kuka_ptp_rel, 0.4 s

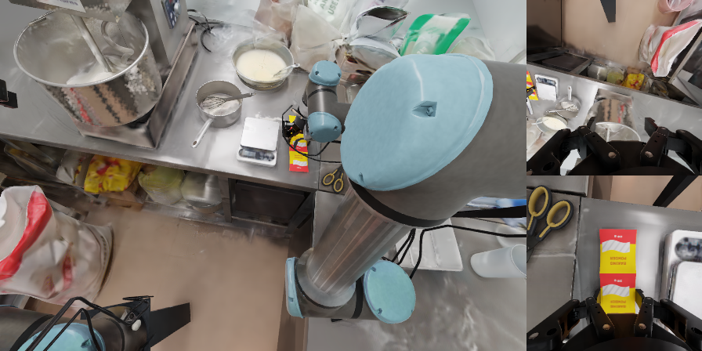R joints 77 -73 123 -140 -90 0, 497 -285 7, 1 0 -100, 22 98 0, 66. L joints 70 -125 112 -103 -83 -14, 381 339 413, 46 -5 -89, 7 100 -2, 88. Camera 57 -2 740, 40 -16 -90, -18 -98 10

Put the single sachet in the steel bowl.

R: PTP_REL {A1 0.21, A2 -4.57, A3 -2.79, A4 7.51, A5 0.05, A6 -3.00}
R: GRIP(20.9)
L: PTP_REL {A1 -6.97, A2 9.69, A3 -0.62, A4 -9.21, A5 -6.18, A6 12.82}
